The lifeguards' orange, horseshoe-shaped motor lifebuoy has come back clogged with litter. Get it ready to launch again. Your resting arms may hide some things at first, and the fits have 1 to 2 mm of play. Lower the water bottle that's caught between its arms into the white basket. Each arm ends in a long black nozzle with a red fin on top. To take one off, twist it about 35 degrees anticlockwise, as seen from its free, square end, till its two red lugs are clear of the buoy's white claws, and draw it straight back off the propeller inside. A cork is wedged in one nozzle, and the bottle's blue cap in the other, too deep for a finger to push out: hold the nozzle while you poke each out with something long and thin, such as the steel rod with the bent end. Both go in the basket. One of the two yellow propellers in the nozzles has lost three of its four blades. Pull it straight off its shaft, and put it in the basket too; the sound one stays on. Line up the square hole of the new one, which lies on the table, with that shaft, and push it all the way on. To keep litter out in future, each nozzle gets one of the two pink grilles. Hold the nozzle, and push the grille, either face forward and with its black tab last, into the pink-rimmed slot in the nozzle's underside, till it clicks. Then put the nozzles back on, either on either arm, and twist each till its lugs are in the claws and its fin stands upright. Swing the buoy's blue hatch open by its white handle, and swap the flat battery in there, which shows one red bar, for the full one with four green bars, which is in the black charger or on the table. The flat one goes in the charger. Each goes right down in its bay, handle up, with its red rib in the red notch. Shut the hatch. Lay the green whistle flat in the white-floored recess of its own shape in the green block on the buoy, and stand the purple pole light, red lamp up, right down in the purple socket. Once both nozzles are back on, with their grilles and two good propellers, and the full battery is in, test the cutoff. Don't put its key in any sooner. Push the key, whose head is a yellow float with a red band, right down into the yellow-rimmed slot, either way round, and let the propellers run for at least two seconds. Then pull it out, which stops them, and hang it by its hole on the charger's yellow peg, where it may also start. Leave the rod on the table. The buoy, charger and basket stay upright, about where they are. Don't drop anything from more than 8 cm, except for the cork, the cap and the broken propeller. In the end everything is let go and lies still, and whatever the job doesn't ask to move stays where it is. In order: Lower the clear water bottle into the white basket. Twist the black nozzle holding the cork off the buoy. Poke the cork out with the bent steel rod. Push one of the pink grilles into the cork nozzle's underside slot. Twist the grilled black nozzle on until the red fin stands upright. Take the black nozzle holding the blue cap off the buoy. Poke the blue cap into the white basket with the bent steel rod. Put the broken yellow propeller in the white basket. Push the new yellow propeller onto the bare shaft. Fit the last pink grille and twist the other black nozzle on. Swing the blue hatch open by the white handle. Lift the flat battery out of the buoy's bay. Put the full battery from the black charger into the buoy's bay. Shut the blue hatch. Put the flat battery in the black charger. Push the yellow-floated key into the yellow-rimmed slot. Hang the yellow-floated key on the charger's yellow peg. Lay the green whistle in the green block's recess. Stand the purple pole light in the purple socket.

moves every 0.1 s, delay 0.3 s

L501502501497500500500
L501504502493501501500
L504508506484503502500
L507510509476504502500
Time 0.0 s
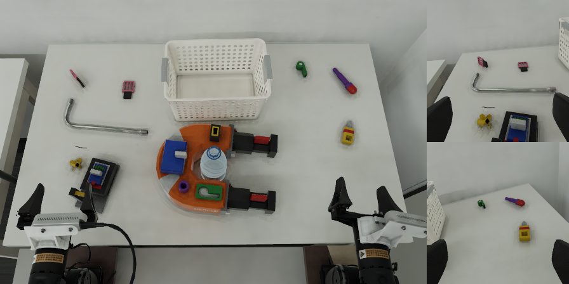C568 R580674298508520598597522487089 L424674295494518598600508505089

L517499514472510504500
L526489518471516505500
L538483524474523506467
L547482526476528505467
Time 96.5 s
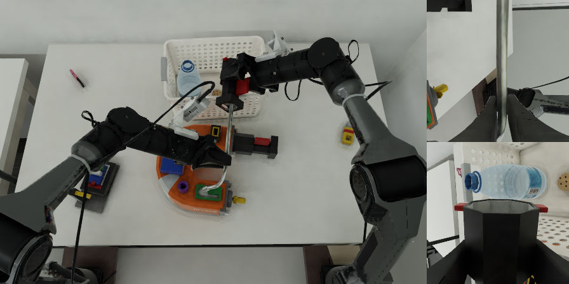C568 R511668358424562519563578497050 L509668308587549490549413495008

R498501498 L499496529501496499493
R502500504 L500496521
R503500506 L501495516
R503500506 L501494509
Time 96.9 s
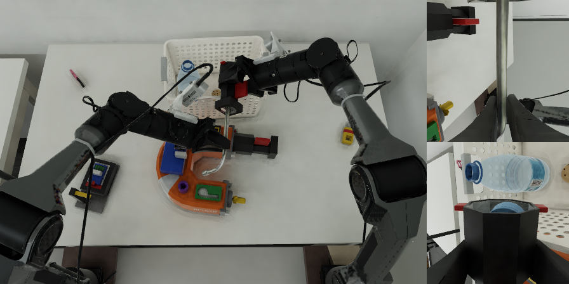C568 R509668355423562514563578498050 L508668319587549494549413496008

R503500505 L500493505
R503500504 L499492500
R503500504 L499491497
R502500503 L499490496
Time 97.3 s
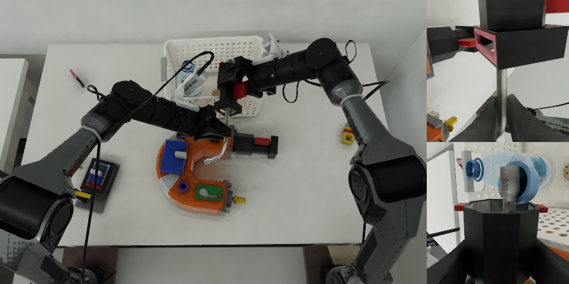C568 R509668355423562514563578498050 L509669324587549494549413496008

R501500502 L499490496
L499489496
L499490496
L499492497
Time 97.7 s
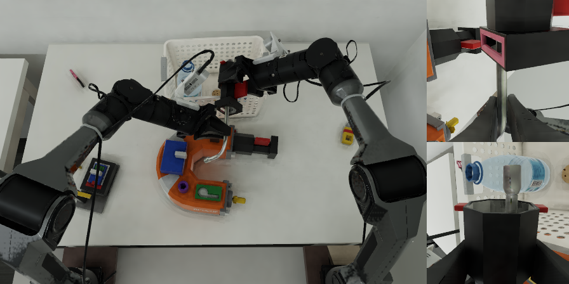C568 R510668355423562516563578498050 L509670325587549494549413497008

L500495498
hold
hold
hold
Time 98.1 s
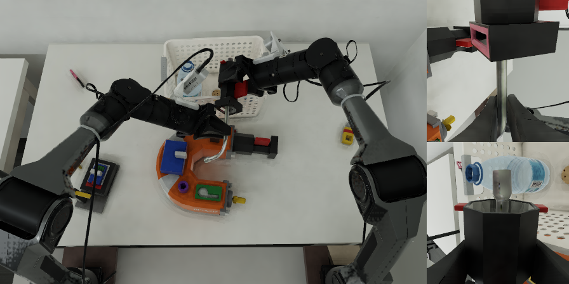C568 R510668355423562516563578497050 L508667324587549494548413496008

hold
L500501494
L499501488
L499502474
L500502463
L501502454501500500493
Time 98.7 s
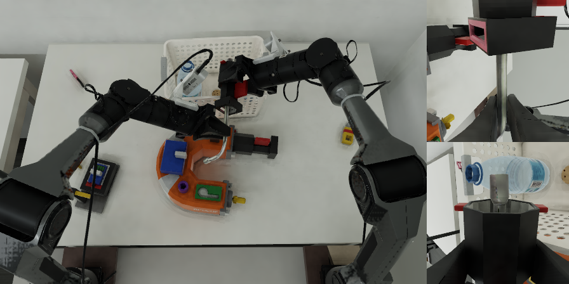C568 R510668355423562516563578497050 L508667322587549494549413497008

L502502450
L501503448500500500493
L499505446
L499506448
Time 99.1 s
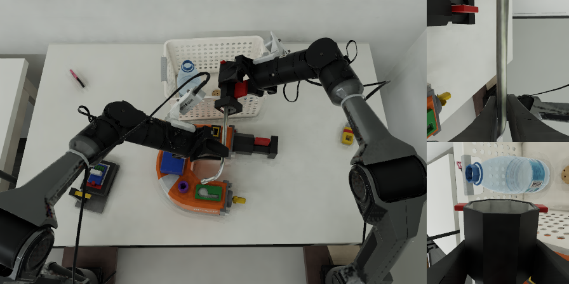C568 R510668355423562516563578497050 L507667307587549494549413496008

L499507450
L499507459
L499508467498499502493
L500509480498498502493
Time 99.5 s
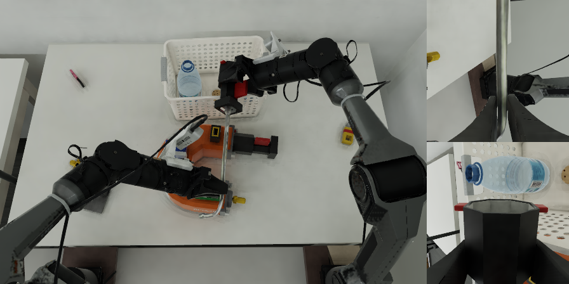C568 R510668355423562516563578497050 L506666285588548494548412494008

L501509489498498503493
L502509498498498503493
L503509502498499503493
L503510504499499503493
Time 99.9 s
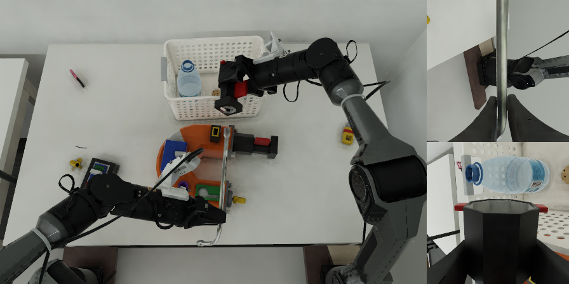C568 R510668355423562516563578497050 L506666277588547494547412495008

L503510505499499503493
L502510505499499503493
L502510505499499503493
L502509504
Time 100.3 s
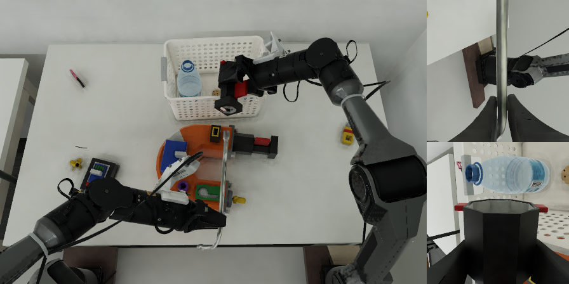C568 R510668355423562516563578497050 L506665276588547494547412495008

L502507503
L501504502
hold
hold
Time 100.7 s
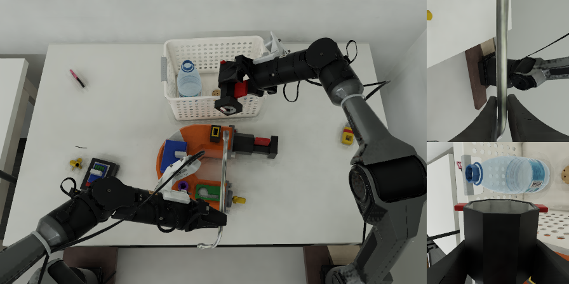C568 R510668355423562516563578497050 L506667277587549494549413497008

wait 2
L498496502505501500493
L495491504509501499493
R504496496502501498490 L489480509519502498493
R508492492503502496490 L483469514529503498493
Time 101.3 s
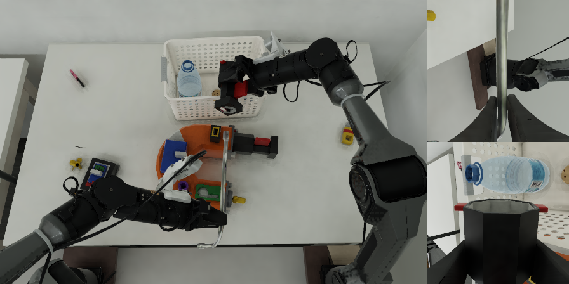C568 R510668355423562516563578497050 L506668277587550494549413497008

R521486480506504489490 L476462521538504499493
R532483470508507484490 L471461524542504501493
R545491458507510480490 L465465527544502505493
R552501451506512479490 L462469530544500508493
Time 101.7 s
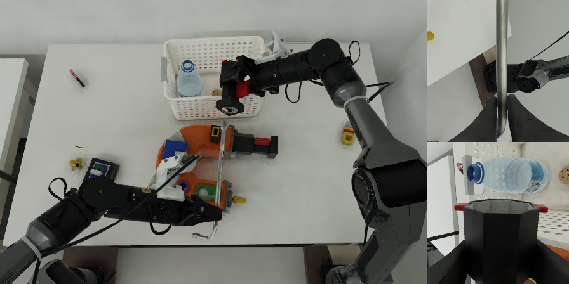C568 R512665353426565519566575499050 L502660281587549504548417473008

R557517449504512479490 L456475536542497514493
R559528452502513479490 L452480541541494517493
R559539456500513479490 L445487548537492523493
R559545458499513479490 L440493553535491527493
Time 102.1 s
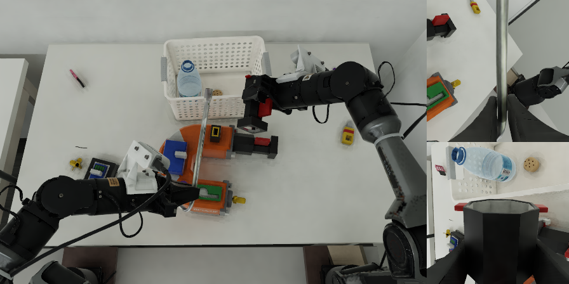C568 R528660336444576532580560497050 L490650289584550523551442437008

R558552461498511479490 L435501556528493531493
R557556462497510478490 L432508558523494533493
R555561465494508477490 L432518558515497534493
R553565468491507477490 L432525559509498535493
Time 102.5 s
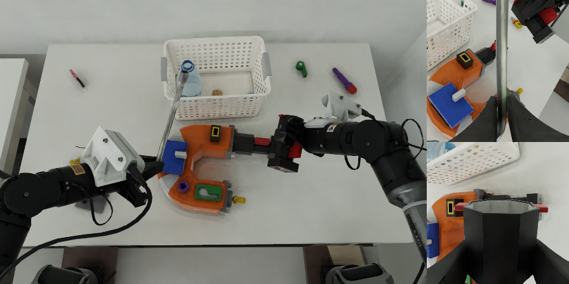C568 R545670317464585537589544486050 L471648303566559546565485425008

R546565474488503478490 L434532556503502534493
R540563478485500478490 L435536554500505533493
R532557485486497481490 L442535546498507528493
R526554490486496483490 L449533540497508524493
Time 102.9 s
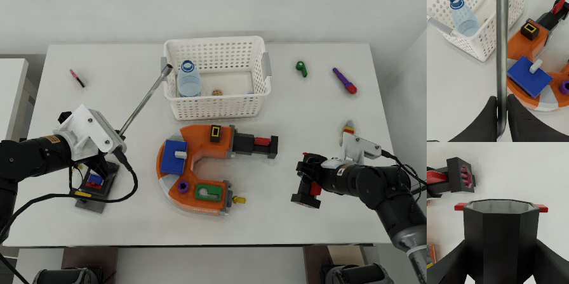C568 R560688303484593532594525475050 L450656319542576549562516423008

R518547495490495487490 L455532534496509521493
R513541497493495490490 L458532532495510519493
R510532498495495493490 L461533528494512518493
R509526498495495493490 L463532526494513517493
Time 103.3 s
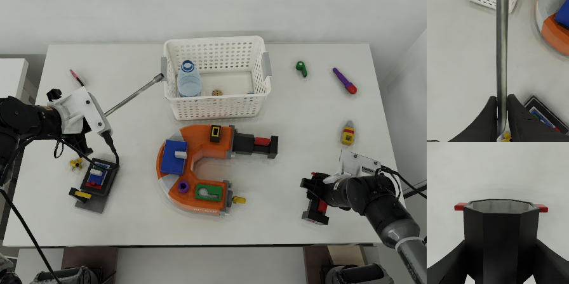C568 R567701299496598522595510471050 L434669331526589537546523414008

R509520497495494493490 L465533522494513516493
R508517496495494494490 L466533521494514516493
R509515495495494494490 L468533518493515515493
R508515495495494493490 L469534517493516515493
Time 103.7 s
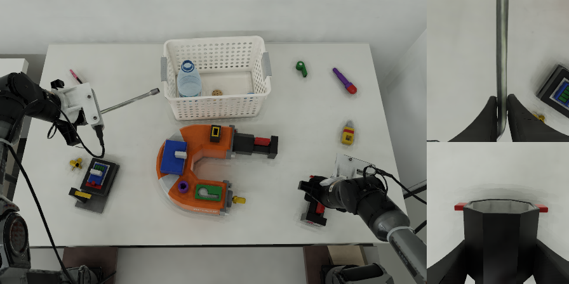C568 R567706300497598522595509470050 L424682339518596523528517406008

R508515495494494494490 L470534515493517515493
R508514495495495494490 L471535513492518514493
R507512496496495495490 L474532510493516513493
R505507497497496496490 L478528508494514511493
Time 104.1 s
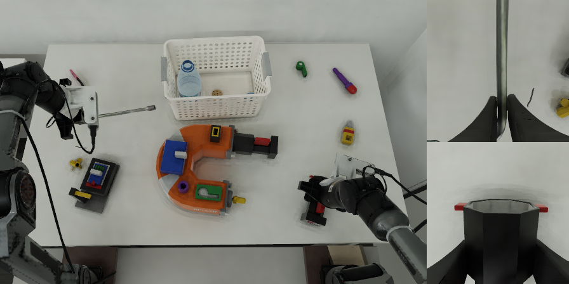C568 R568707299498598521595508471050 L416697345510599509509508401008

R503504498498498497490 L484520504498510509493
R501502499 L488514503501506507493
L490505503503504506493
L491500502504503505493
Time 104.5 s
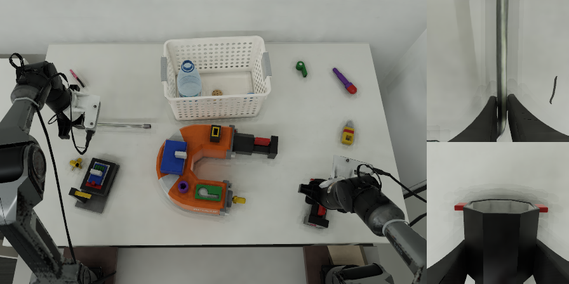C568 R569710299502598518597503475050 L411711347504600497494497400008

L491497499503502505493
L492496497502502505493
L492496496501502505493
L492496495501502504493
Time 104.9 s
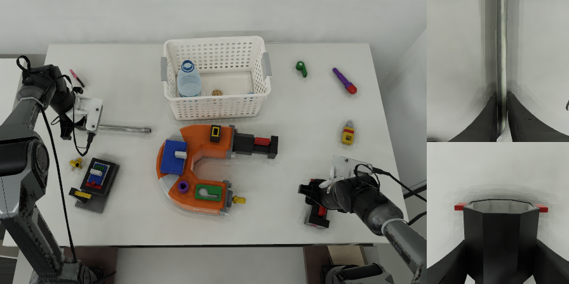C568 R570710299502598518597502475050 L411714349502600500492500400008

L492495495501502504493
L492495495501502505493
L493495496500501504493
L495496498
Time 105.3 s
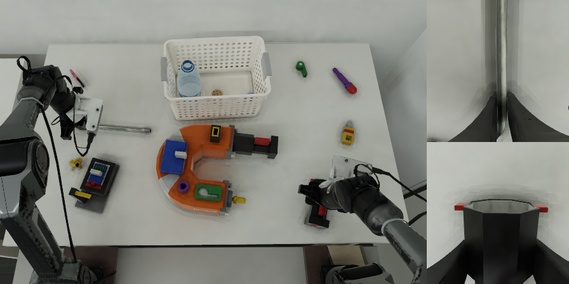C568 R570710299502598518597502475050 L411714349502600500492500400008

L497496500
L497496500
L498496501
L499497501
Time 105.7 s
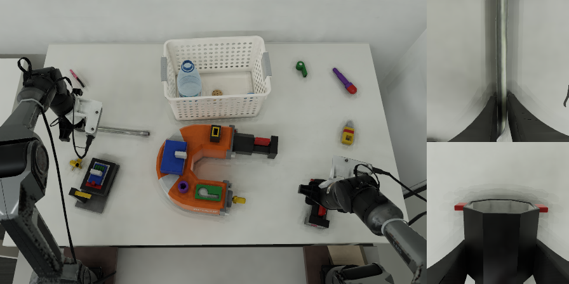C568 R570710299502598518597502475050 L410714348500600499491499400008

L500498501
L500498501
hold
hold
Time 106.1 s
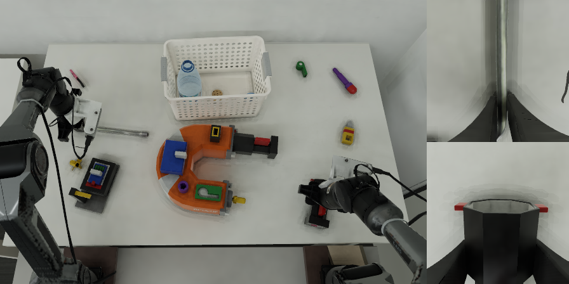C568 R570710299502598518597502475050 L409713348499600500490499400008

R500499501500500500514 L500499501500500500523
R500498502501500500513 L500500500500500500523
R500498502501500500508 L500500500500500500515
R500498502
R499490501 L500496499
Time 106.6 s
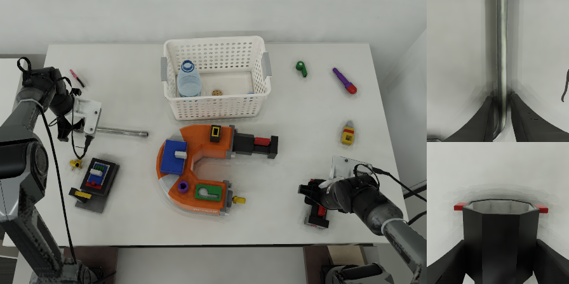C568 R570710299502598517597502475061 L409713348498600500490500400028

R499483500 L500489499
R499465496 L500479497499496500500
R498451493 L500471495500491499500
R494451492504494501500 L499476492500480498500
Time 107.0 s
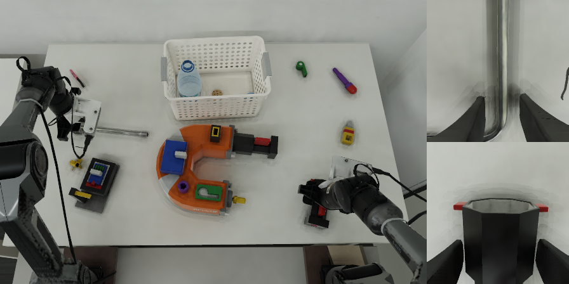C568 R569709298503599517597502475061 L409711348498600500490500400029

R489457492506489501500 L499484489500471497500
R485468495508482501500 L499491487499463497500
R482475497509478501500 L499495485499460496500
R479480499509476500465 L500498484498459495500
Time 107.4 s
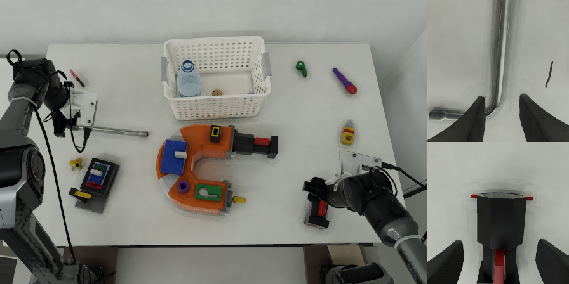C568 R568695297502598521598503480061 L409702347498600501508501400029

R477482500508475500465 L500499484498458495500
R473483501507472500479 L500500485498458495500
R470484502506470499500 L500501485498458495500
R464486502505465498500 L501502485497458495500
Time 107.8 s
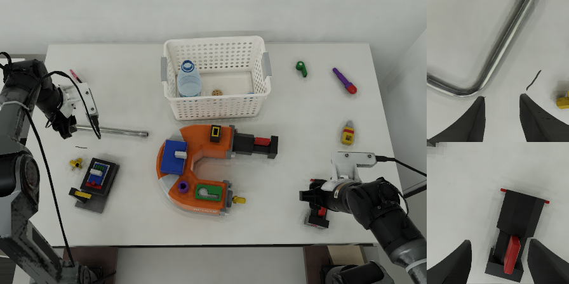C568 R562689296496596528600503506030 L408700342500600501551500414029

R459488501504462497500 L501502485497458495500
R454494501502459496500 L500503485496458494500
R451499501500458495500 L500504485496458494500
R449504502498458494500 L500506485495458495500
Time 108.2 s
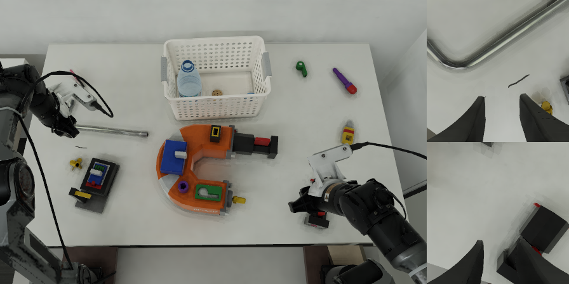C568 R552685296487594530590499543026 L408698337503600500585497447029

R448508503498458494500 L501507486494459495500
R449514502497459494500 L501508486493459495500
R451519502496460494500 L501509485493458494500
R461519501496467496500 L501510485492458495500
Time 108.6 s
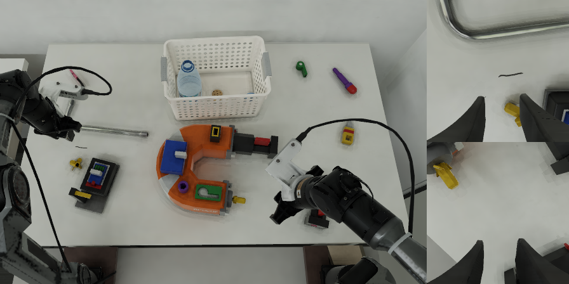C568 R537688296485597518559494581026 L407698333507600499599493491029

R469517501496474497500 L501511485492458495500
R479510500497483499500 L502511485491459495500
R485504500498489501500 L502512484491459495500
R490498499500494502500 L502513485490461495500
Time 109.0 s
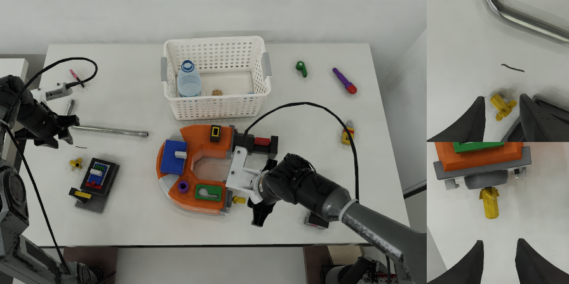C568 R525697296490599506522497598026 L407699329511599497592491538029

R493494499500497503500 L502513485490463495500
R494492499500499503500 L502512487491469496500
R495492499500500503500 L502512488491474496500
R495492499500501503500 L503511491493482496500
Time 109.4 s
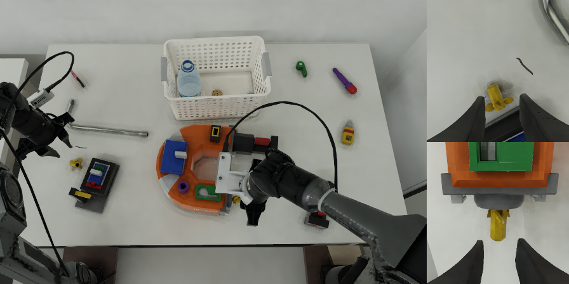C568 R522700296492600503512498599026 L407701325515599495567493574029

R496492498500501503500 L504510492494487496500
R497493498 L504509493495493497500
R498494498 L504509494496496497500
R499495499 L504509494496498497500
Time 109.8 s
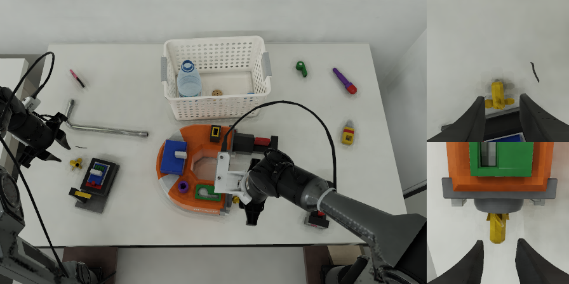C568 R521699296491600502512499599026 L407702323518598494547496588029

R500497499 L504509494496499497500
L504509494496499497500
L504509494496499497500
L504508495497500498500
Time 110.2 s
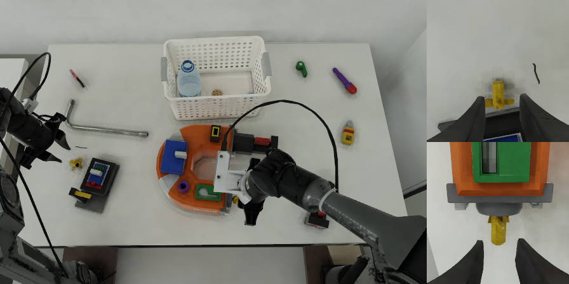C568 R521698296489599503513498599026 L407702323518598494545497589029

L503506496497500498500
L502503498
hold
hold
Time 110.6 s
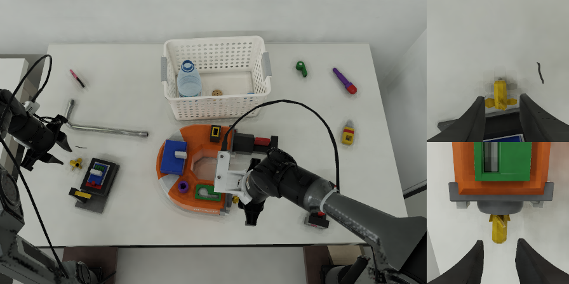C568 R521698296489599503513499599026 L408703322520598492545498589029

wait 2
R499507500 L501504501
R498514500499500499500 L502509501500499500500
R497520501 L503516500
R498526501 L503521500
R499523500 L504521501
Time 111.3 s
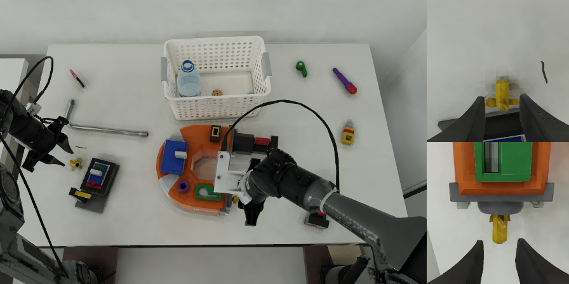C568 R521698296489599503512498599026 L408705321521597490544499590029

R499518500 L504519502
R500512500 L503513502
R500509500 L502509502
R501507500 L502506502
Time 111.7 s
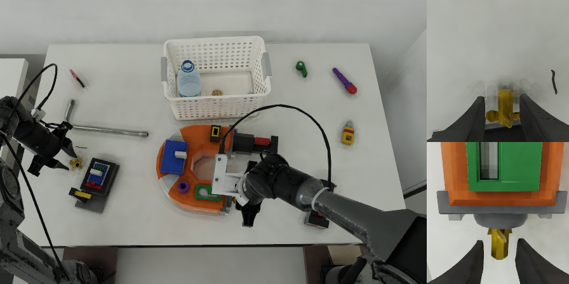C568 R520704296489599502512499599026 L409711321522597490543500590029

R501507499 L502504502
R501506499 L501502502
R501506499 L501502501
R501505500 L501502501
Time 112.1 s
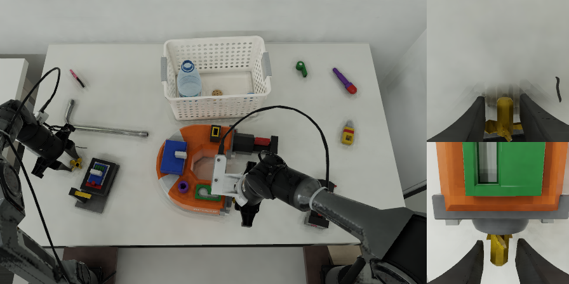C568 R520704296489599503512499599026 L410713321521597490543499590029

R501503500
hold
hold
hold
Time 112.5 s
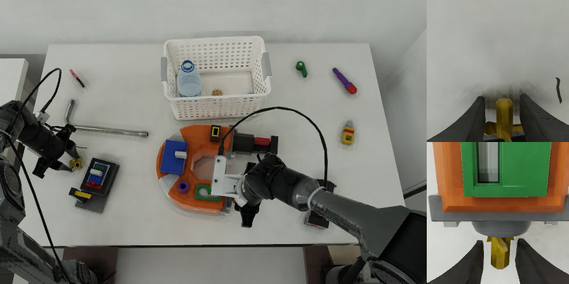C568 R520706296490599502512499599026 L410713321521597491543499590029

hold
R500500500500500500474 L500499500500500500476
R500500500500500500474 L500500500500499500476
R500500500500500500487 L500500500500500500489
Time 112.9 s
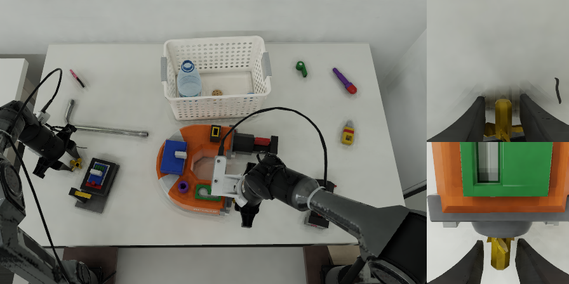C568 R520706296490599502512499599026 L410713321521597491543499590029

R500500500500500500487 L500500500500500500493
R500500500500500500488 L500499501500499500493
L500499500500500500493
L500500500
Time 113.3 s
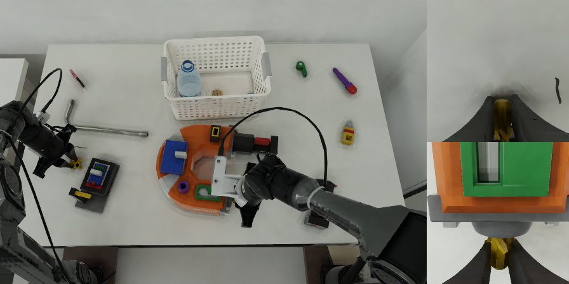C568 R520706296490599502512499599013 L410713321521597491543499590013

hold
L500499500
L500500500
R508500499
R515500498
R517500498
R516500498
R510500498
R506498500
R502496502
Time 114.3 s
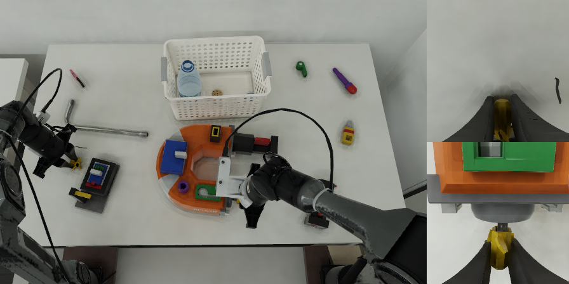C568 R524707295490600501511500599013 L410713321521597491543499590013

R501496502
R501496502
R501496502
R501497502
